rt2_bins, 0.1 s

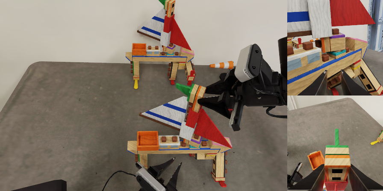R 284 -126 390, 36 74 -57, 90 -43 1, 31. L 214 -88 166, 75 -66 5, -66 -75 0, 19. Camera 6 11 716, 65 0 -76, 2 -100 1

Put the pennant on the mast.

0 128 128 128 128 128 131 255 128 128 128 128 128 128 199
